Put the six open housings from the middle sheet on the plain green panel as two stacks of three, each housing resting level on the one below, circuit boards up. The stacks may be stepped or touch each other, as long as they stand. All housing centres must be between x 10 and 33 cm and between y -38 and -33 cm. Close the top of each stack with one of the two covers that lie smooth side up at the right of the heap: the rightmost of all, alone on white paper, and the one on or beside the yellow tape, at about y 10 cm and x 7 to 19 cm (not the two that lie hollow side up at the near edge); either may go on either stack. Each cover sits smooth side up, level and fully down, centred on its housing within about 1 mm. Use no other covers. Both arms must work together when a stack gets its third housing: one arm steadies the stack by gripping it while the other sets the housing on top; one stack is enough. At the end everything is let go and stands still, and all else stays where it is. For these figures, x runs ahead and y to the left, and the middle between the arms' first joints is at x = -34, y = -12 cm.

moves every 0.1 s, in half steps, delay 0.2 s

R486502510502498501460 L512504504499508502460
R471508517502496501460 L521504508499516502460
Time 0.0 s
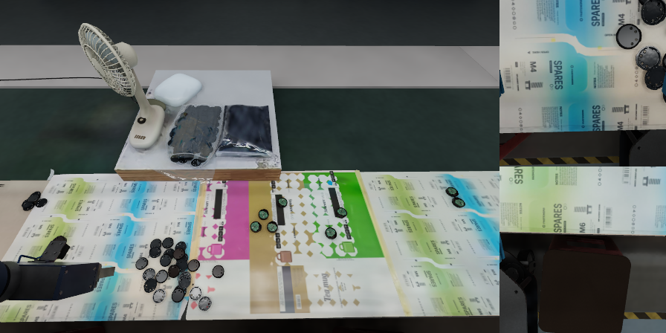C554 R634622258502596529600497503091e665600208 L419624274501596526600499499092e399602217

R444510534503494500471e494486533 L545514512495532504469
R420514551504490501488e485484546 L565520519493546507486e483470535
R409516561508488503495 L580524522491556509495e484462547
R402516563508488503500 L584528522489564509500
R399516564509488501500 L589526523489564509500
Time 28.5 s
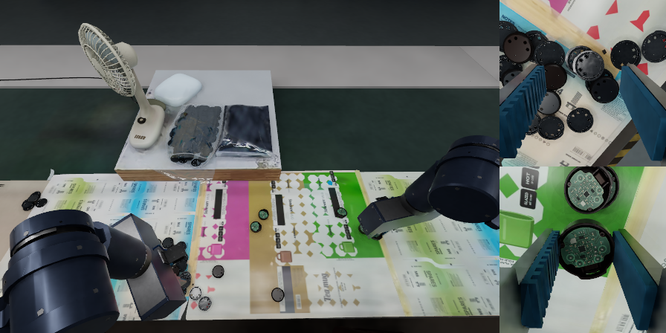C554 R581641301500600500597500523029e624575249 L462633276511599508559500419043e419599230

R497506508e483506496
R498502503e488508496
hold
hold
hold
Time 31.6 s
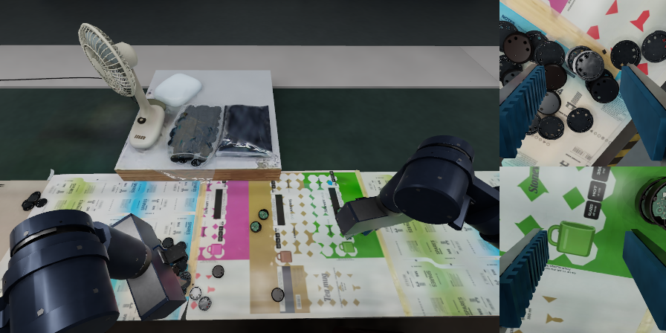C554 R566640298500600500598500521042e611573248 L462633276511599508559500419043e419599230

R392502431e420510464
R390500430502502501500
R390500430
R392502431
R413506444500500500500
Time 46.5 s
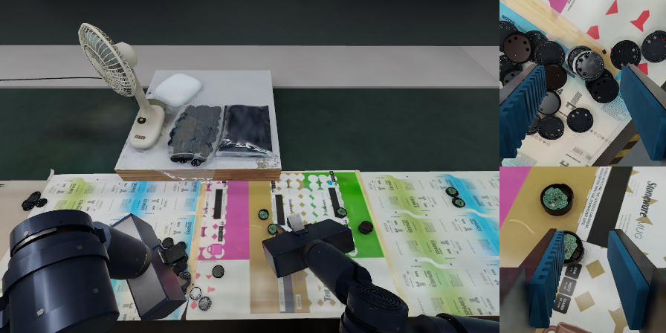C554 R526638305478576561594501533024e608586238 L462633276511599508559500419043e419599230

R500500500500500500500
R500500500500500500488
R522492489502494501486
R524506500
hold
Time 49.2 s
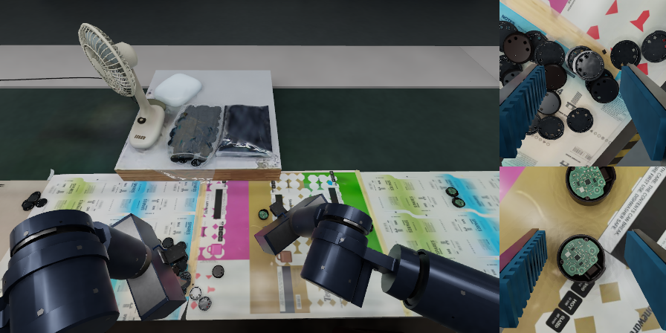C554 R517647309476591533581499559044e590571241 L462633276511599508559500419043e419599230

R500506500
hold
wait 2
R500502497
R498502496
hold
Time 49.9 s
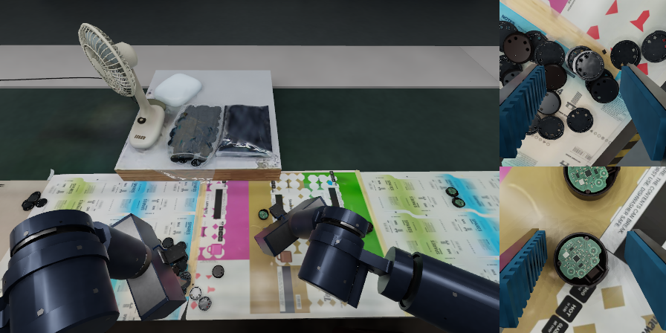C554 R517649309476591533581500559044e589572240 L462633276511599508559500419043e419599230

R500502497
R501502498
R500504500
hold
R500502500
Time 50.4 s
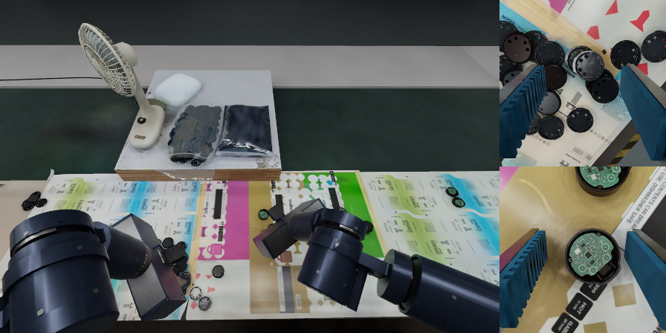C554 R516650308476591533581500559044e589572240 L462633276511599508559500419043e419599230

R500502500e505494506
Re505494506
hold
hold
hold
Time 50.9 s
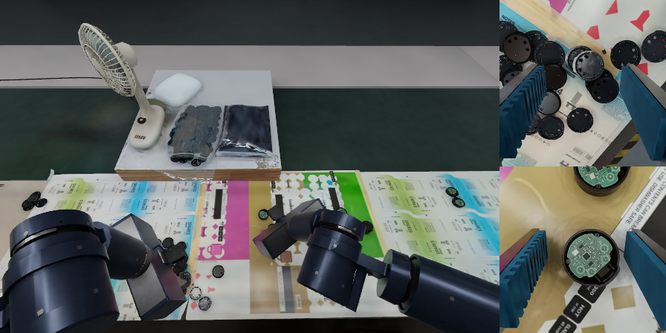C554 R516650308476591533581500559043e589572240 L462633276511599508559500419043e419599230

hold
R500500500500500500480
R500498500500500500480
R500498500500500500495
hold
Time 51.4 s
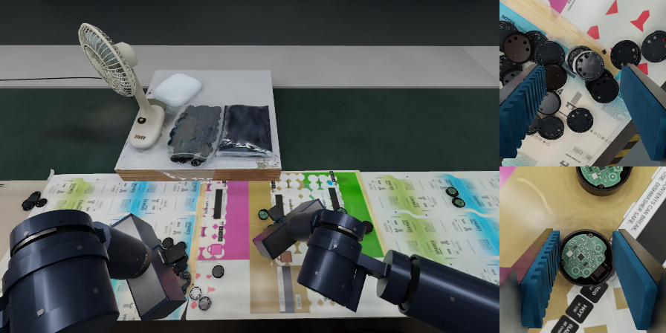C554 R516650308476591533580500559029e590572240 L462633276511599508559500419043e419599230

R500484500500500500495
R500468500500500500505
R519454497
R539446493
R579468492500504500500
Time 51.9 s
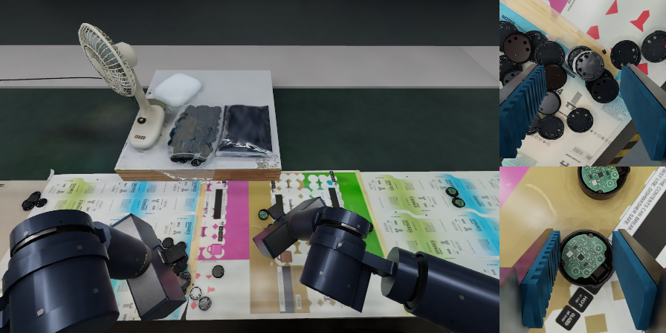C554 R516646307476591532580500559028e593571242 L462633276511599508559500419043e419599230

R606490484500506500500
R620502482501506498500
R620502479500506500500e607560477
R623504478e597558466
R619506476500506500500
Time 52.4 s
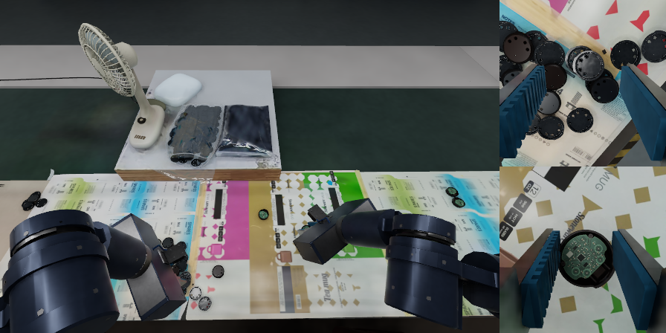C554 R540639303477591534583500557028e620578246 L462633276511599508559500419043e419599230

R619506476500506500500
R619506476498506499500
R596516482
R572526487500504500500
R539530493
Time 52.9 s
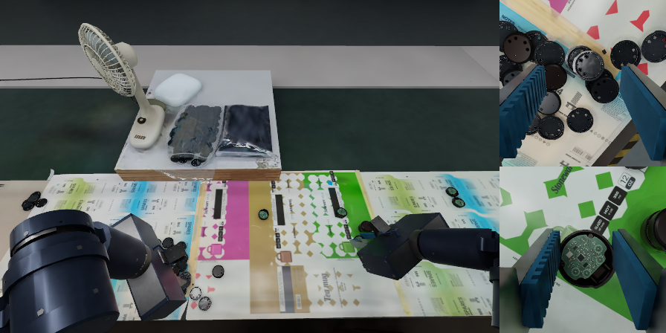C554 R571641297478591535585500552028e645588237 L462633276511599508559500419043e419599230

R514536498
R504528498
R501522498
R500516500
R500510500
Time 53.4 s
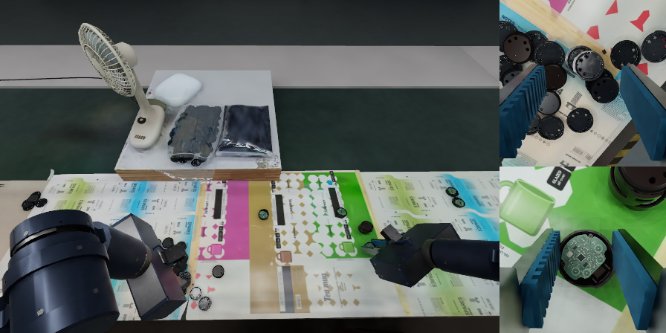C554 R579648296478591535586501551028e652591231 L462633276511599508559500419043e419599230

hold
hold
hold
hold
R500500500500500500516
R500500500500500500516
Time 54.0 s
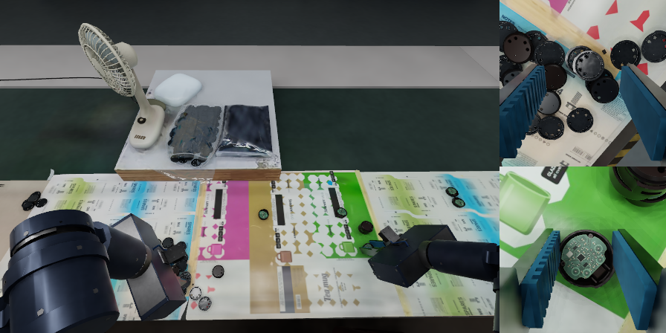C554 R579650296478591535586501551028e652591230 L462633276511599508559500419043e419599230

hold
hold
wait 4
R500480500
R500462500
R479450509
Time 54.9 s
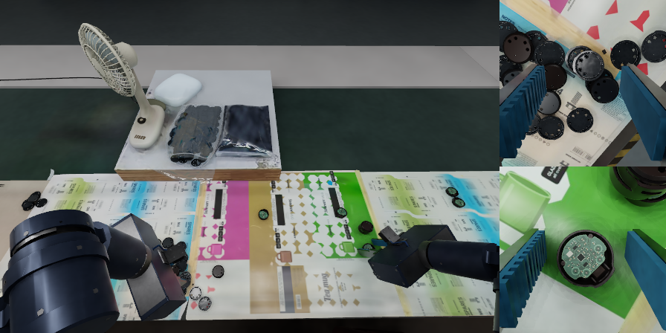C554 R579650296479591535586500551044e651591231 L462633276511599508559500419043e419599230

R455446515504502501500
R417466527508502503500
R390488535508502506500
R379496537508504506500
R375498539509504504500
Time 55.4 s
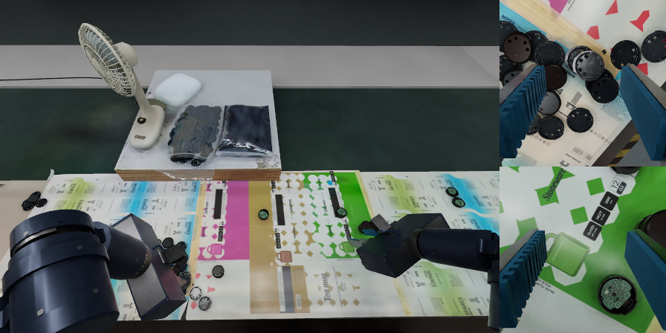C554 R566640300478590538587500550044e641588237 L462633276511599508559500419043e419599230

R373498538509502504500
R375498539508504506500
R373498538508504506500
R374498536509502504500e371466485
R393500530508502503500e384466477
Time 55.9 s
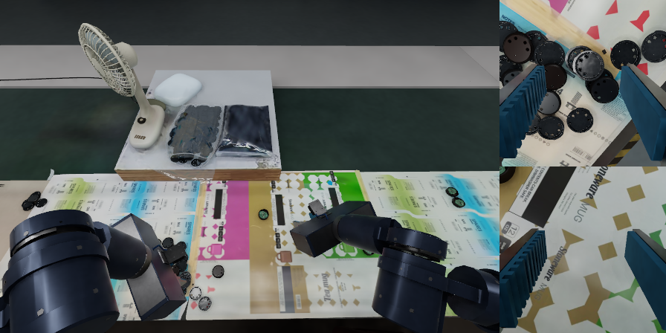C554 R533641311476586546589500546044e613583242 L462633276511599508559500419043e419599230

R413502522507502505500
R451508514
R478516504
R492510501
hold
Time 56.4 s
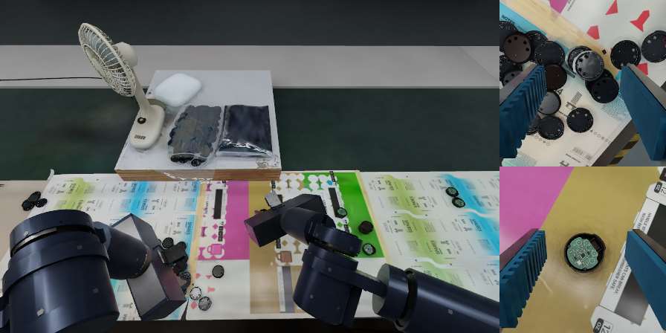C554 R512642318475582552590500544044e588575237 L462633276511599508559500419043e419599230

hold
hold
R496512502
R491522506500502500500
R493522503
R496522499
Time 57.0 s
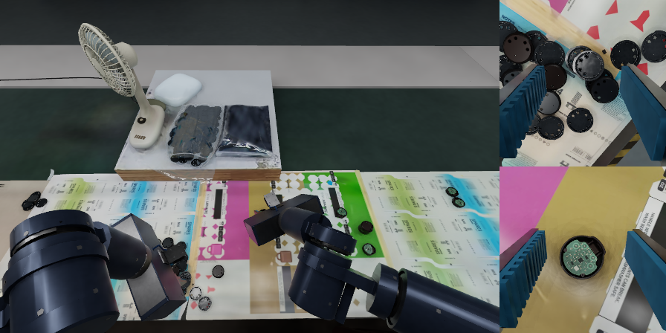C554 R511645319475582552590500544044e585574236 L462633276511599508559500419043e419599230

R500518500
R498510499
R498506499
hold
hold
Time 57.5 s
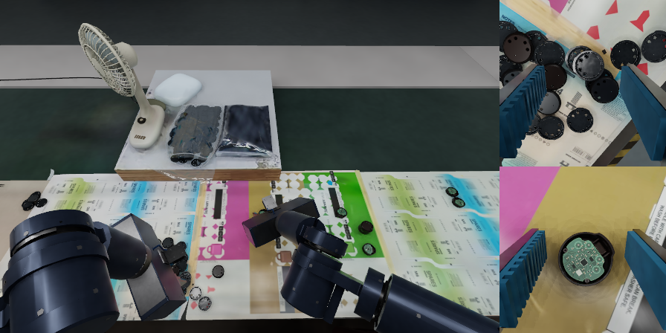C554 R510649320475582552590500543044e580573233 L462633276511599508559500419043e419599230

hold
R500500500500500500479
R500500500500500500479
R500500500500500500495
R500500500500500500495
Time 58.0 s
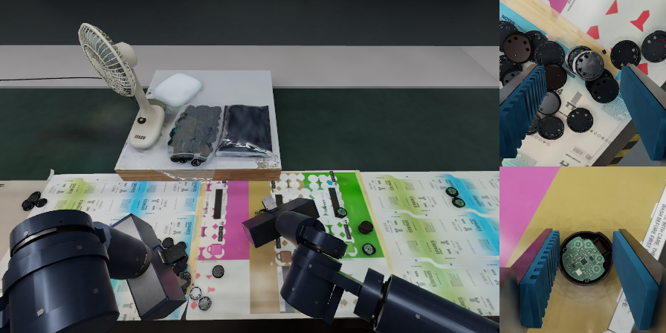C554 R510649319475582552590500543029e580573232 L462633276511599508559500419043e419599230

R500500500500500500495
R500500500500500500505 L510508502498504503500
L524516504497506505500
R500482500 L548530512494512508500
R500462500 L567544515494518513500e539474532
R527452490 L563540515495518511500e540472530
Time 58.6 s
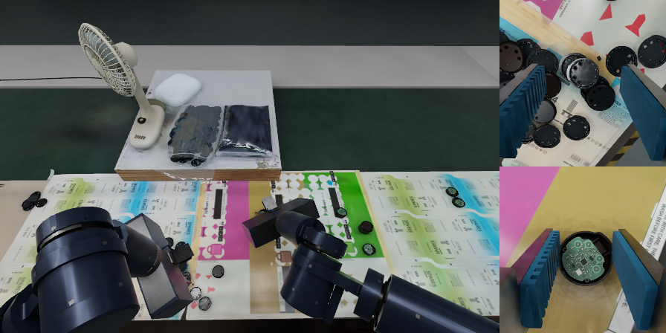C554 R510649319475582552590500543029e582574233 L466636276508600505555500417043e421598231

R554450479 L554534513494516508500
R592476467e625546531 L542524510495510507500
R614496453e636558512 L527516507497506505500
R625506451 L514506505
R622504448
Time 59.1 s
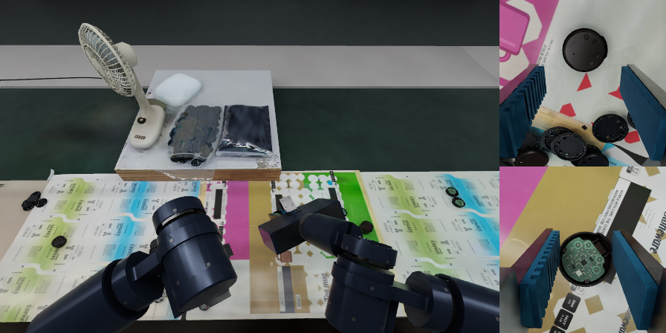C554 R522638312474582552590501544029e604581240 L480645279500600499544500410043e432592237

R623506447 Le509508491
R623506447 Le509510491
R622506444
R624506445
R616504449
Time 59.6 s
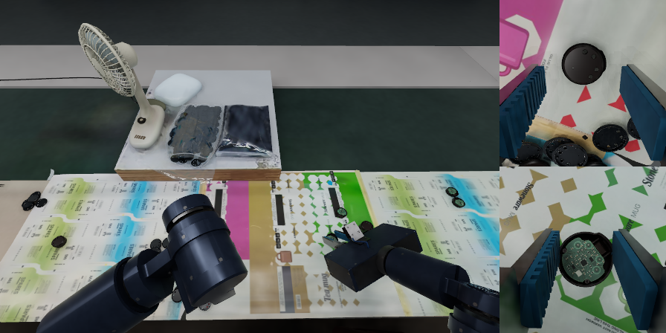C554 R555639297474582552590500544029e637593233 L482645280500600499543500410043e434592237

R609504452
R575508470e565504445
R545512485e535504464
R517514500
R501514513
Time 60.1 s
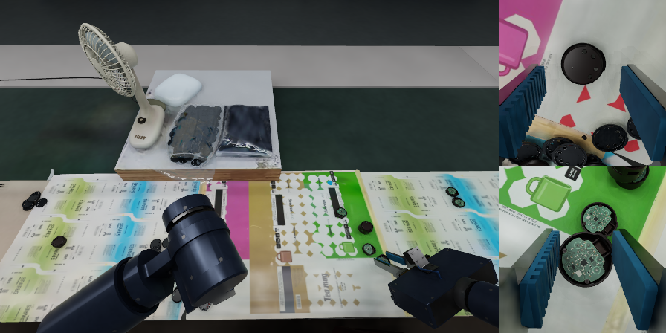C554 R581640286475582552590500543029e660596219 L482646280500600499543500410043e434592237

R494510513 Le506508492
R496506509 Le506508492
R499502504
R499500502
hold
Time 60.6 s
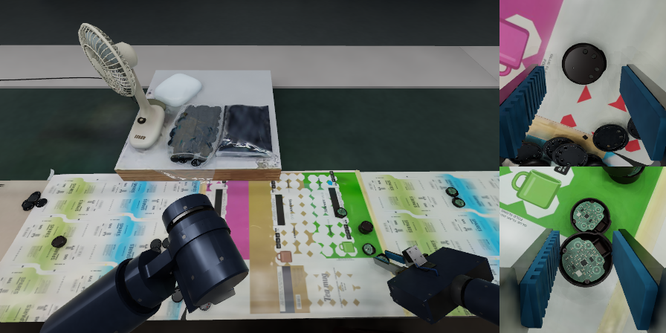C554 R582643288475582552590500543029e661596218 L482646280500600499543500410043e435592236

hold
R492504514 L500502500500510500500
R484508526 L500504500501520498500
R482508529 L500506500501536498500
R481510531 L502508501500550500500
R487510522 L500510503502544501500
R493510510 L500512503502534501500
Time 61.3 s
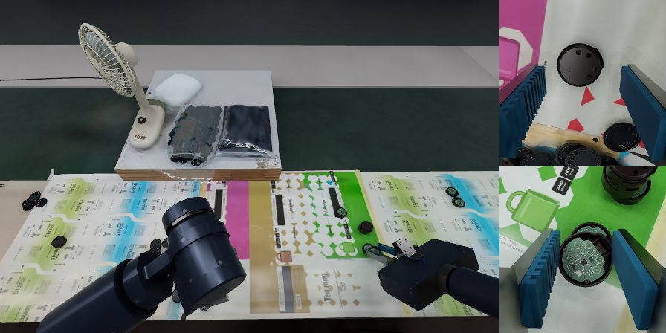C554 R579645293476582552590500543029e658596220 L482647279500600499521499402043e433592237

R498510503 L500514500500518500500e506508492
R499510502 L500516500e513514485
R500506500 L500514500
L500512500
L500506500
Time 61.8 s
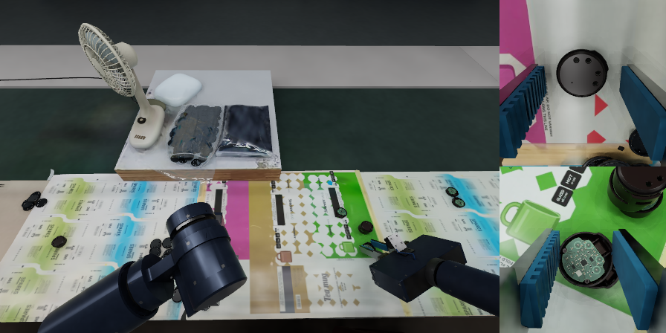C554 R577647296475582552590500543029e656596222 L482650280500600500501500400043e432593237

hold
hold
hold
L502500501500500500481
L500500500500500500481
L500500500500500500495
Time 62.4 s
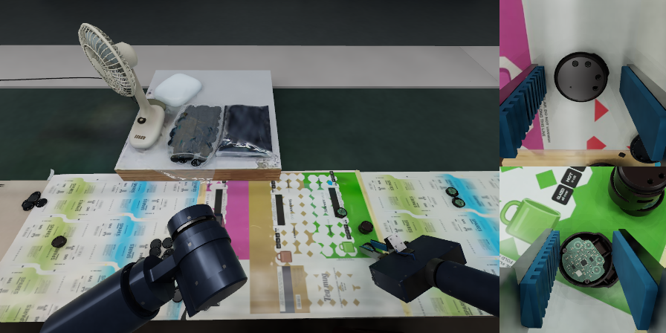C554 R577647296475582552590500543029e656596221 L482651280500600500501500400036e433593236

hold
hold
hold
L500500500500500500506
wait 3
L500484500
L500468500
L516454494
L534444490
L569464478
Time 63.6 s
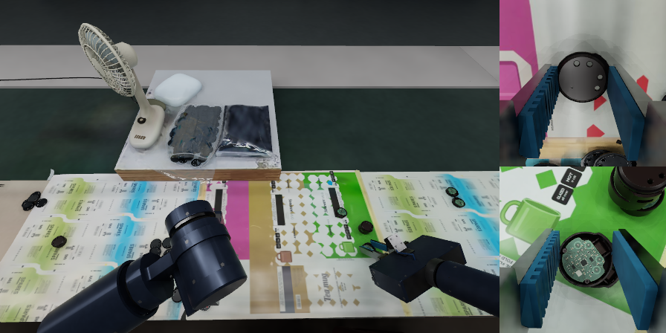C554 R577647296475582552590500543029e656596221 L483647280500600500501500400028e435592237

L599486467e584490488
L611498460e591488481
L614502460
L593512468
L573522476
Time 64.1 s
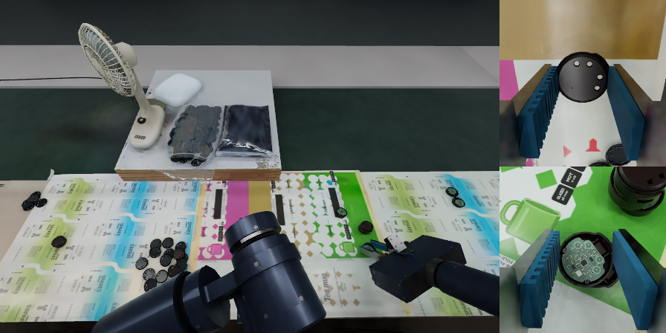C554 R577647296475582552590500543029e656596221 L505641272500600500501500400028e451588236

L542530485
L516534494
L504530498
L500524500
L500518500
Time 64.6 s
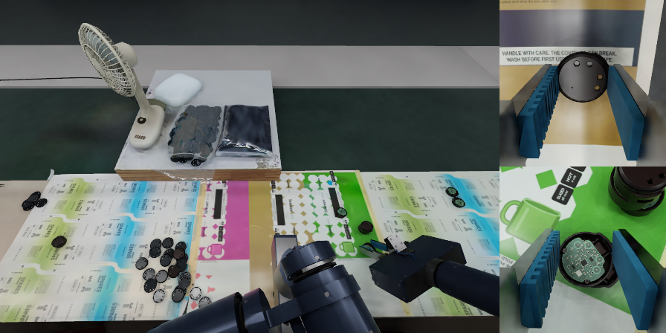C554 R577647296475582552590500543029e656596221 L519648267500600500501500400028e461586233

L500512500
L500504500
Le506504492
Le506504492
hold
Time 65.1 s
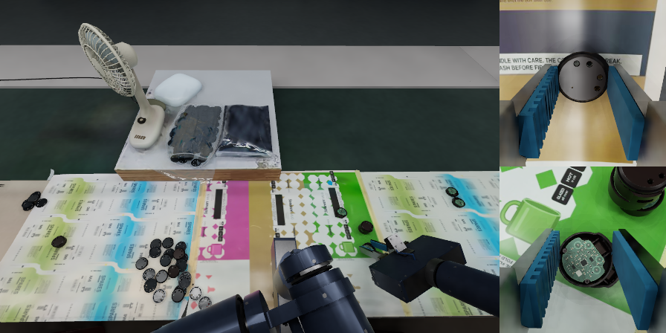C554 R577647296475582552590500543029e656596221 L519651268500600500501500400028e461587232

hold
hold
hold
R500500500499500502515 L500500500500500500514
R500498500499500502515 L500500500500500500514
hold
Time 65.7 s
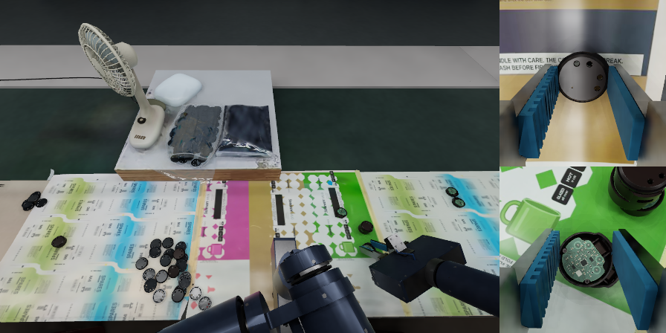C554 R577647296475582552590500543034e656596221 L519651267500600500501500400033e462587231

hold
R500484500 L500486500
R500468500 L500472500
R492464526489504495500 L503452500501496496500
R481462548479508492500 L504440501501494491500
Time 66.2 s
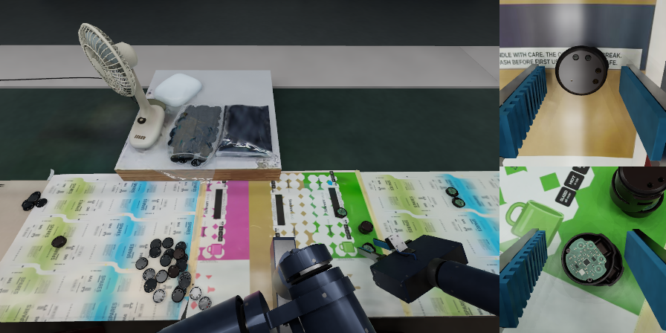C554 R577645295475582552590500543044e654595224 L518650267500600500501500400042e461588231

R463472577465514488500 L512452501507482469500
R457494599454520482500 L519466501514470449500
R460498585460518487500 L516478499513468443500
R462498561468514490500 L516482499513468443500
R477510533483506496500e395452514 L514486498511470449500
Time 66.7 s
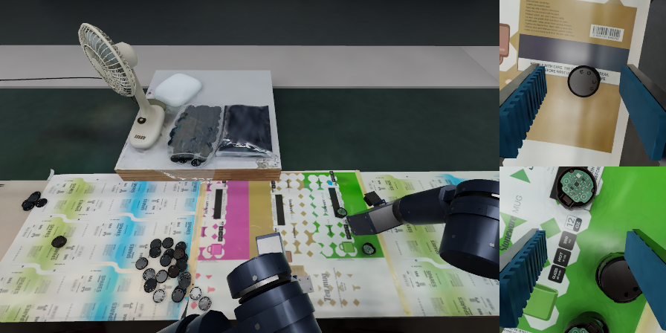C554 R572641313491596527595500531044e631579246 L522636268528596509518504402042e453597225

R482514512e455496495 L512488496509474455500
R496514499 L508492496507482469500
L504496498504488481500
L502496501501494491500e509510467
Le514502483
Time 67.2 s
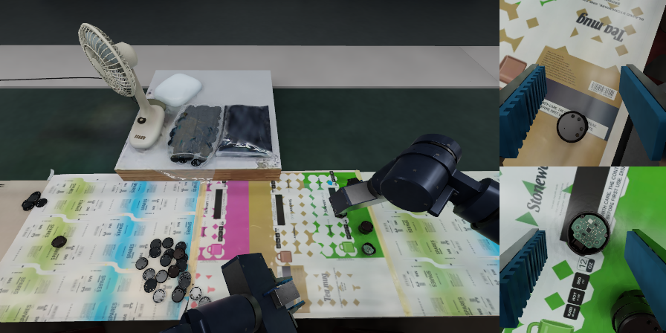C554 R567644319495599516596501528044e612569250 L526632267559576528542501409042e442612205

hold
hold
hold
R499512504
R503524510501502498500
R503526507
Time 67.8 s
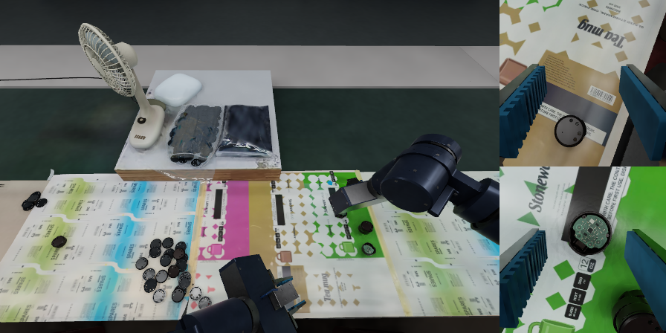C554 R567644320495598516596501528044e612569250 L526632268560574529543500410042e442613201

R499524502
R500518500
R500512500
R498506499
hold
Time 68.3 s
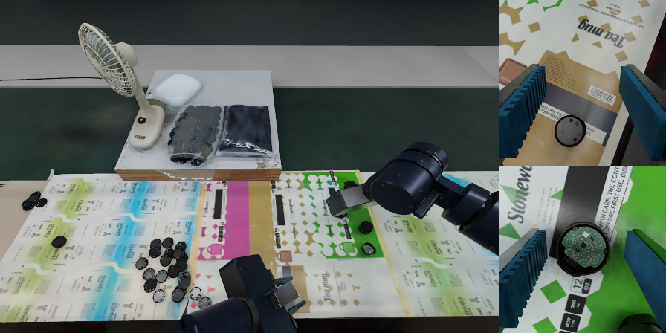C554 R568650321495598517596500527044e609570249 L526632268560574529543500410042e442613201

hold
hold
R500500500500500500480 L517504507502500497500
R500500500500500500480 L533506516504500491500
R500500500500500500494 L564508530507500483500
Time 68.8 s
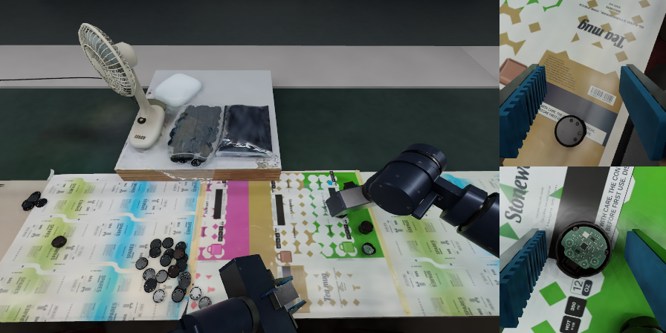C554 R568651321495598517596500527037e609570249 L527632268561574529543500410042e443613201

R500500500500500500495 L594512544512500476500
R500482500500500500495 L608514551514500473500
R500464500500500500505 L613514555513500470500
R508448479500496500500 L607522553511500474500
R520438458500494500500 L601528551510500478500
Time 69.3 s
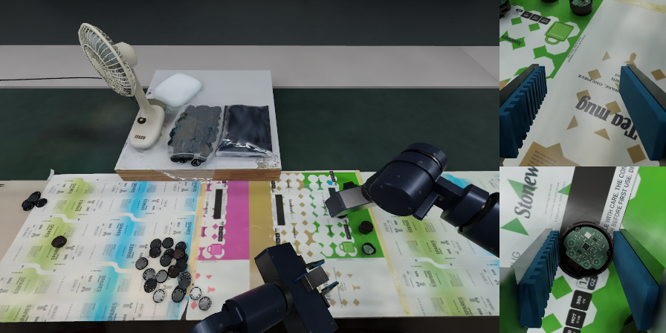C554 R567648320495599517596500527029e611571249 L549636279574557536543500410042e448612201

R537456423500488500500 L576524538508500486500
R548476397500484500500 L555520526503498492500e518474544
R550484394498484499500e575568455 L536516518502498494500e507480539
R547486398498484499500e556562451 L522510513
R531494431500490500500 L511504508
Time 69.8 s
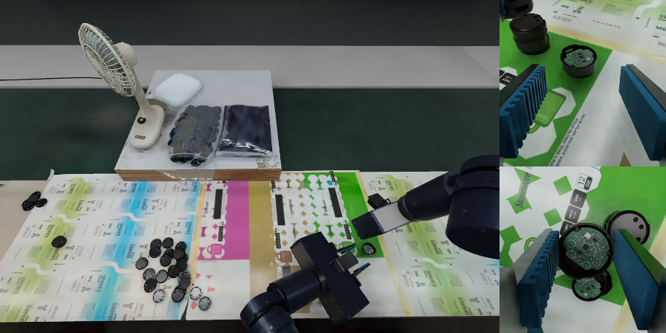C554 R575636301493598516593500537029e630578247 L570643289581544539544499410042e456606209

R516502463500494500500 L503498502
R504508491
R496512509 Le490500510
R495510511 Le489498512
R496506509
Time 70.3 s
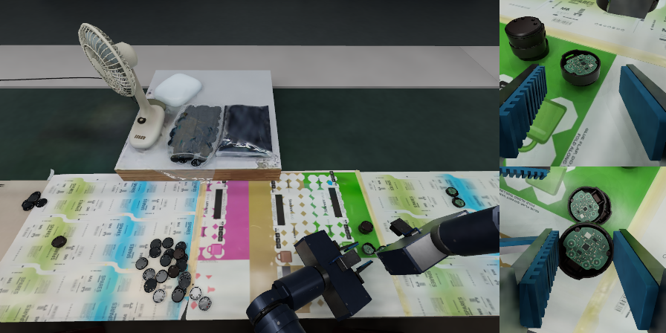C554 R580636289492599515590500543029e637587240 L573643290581543540544499410042e457604212

R497502505
hold
hold
hold
hold
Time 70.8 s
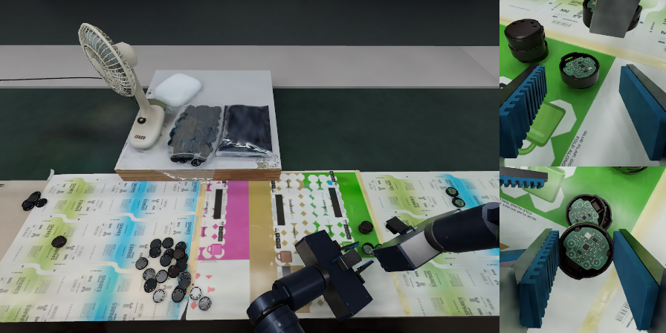C554 R580637290492599515590501543029e637587240 L573643290581542540544500410042e457604213

hold
hold
L510504507
L518510513
L520510514501502498500
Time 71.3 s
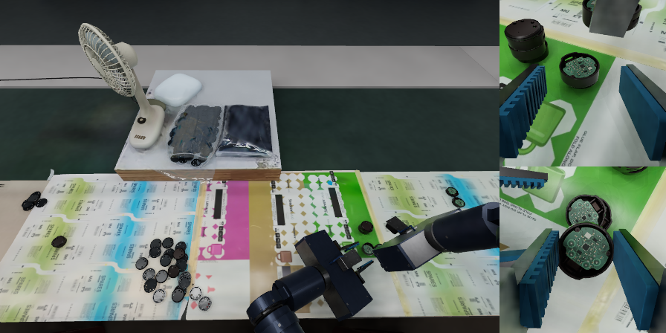C554 R580637290492599515590500543029e637587240 L573644290581543540544500410042e457603214

L520510514
L515506510
L511502505
L506502502
hold
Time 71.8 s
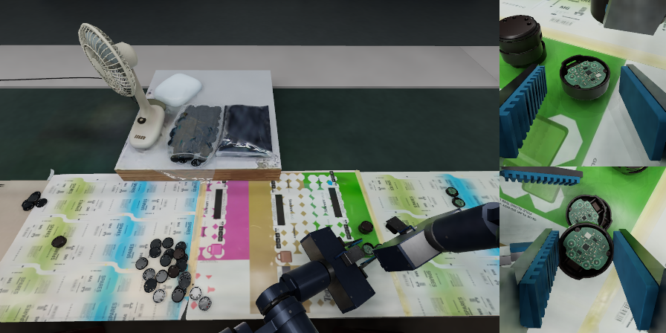C554 R580637290492599515590500543029e636587240 L577647293582542539543500410042e461598219

hold
hold
R498506510 L502502501
R495512521500496500500 L504506501
R495520518 L503504500
R495528511
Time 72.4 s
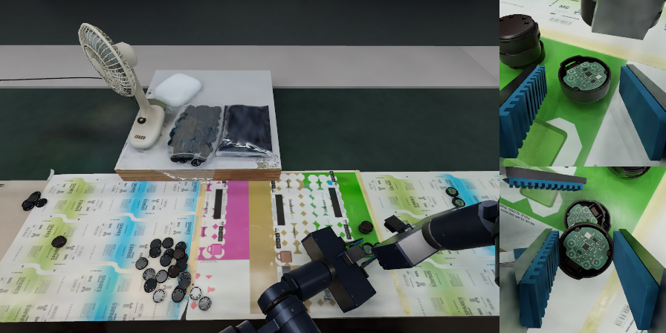C554 R579638292492599515590500544029e636586240 L578648294582542539543500410042e462597219

R497526505
R499520502
R499516502
R500512500
R500506500
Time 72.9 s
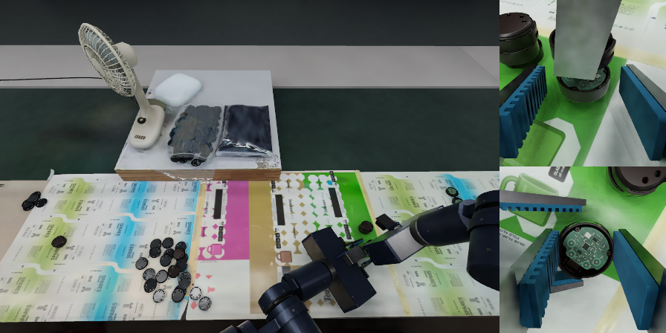C554 R578644295492598515589500545029e635587240 L578648294582542539543500410042e462597219

hold
hold
hold
L500500500500500500482
L500500500500500500482
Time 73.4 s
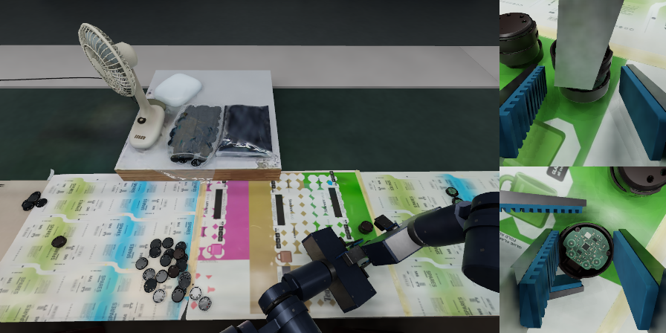C554 R578645295492599515589500545029e635587240 L578648294582542539543500410042e462597219

L500500500500500500494
L500500500502500501495
L500500500500500500495
L501500498500500500495
L500500500500500500505
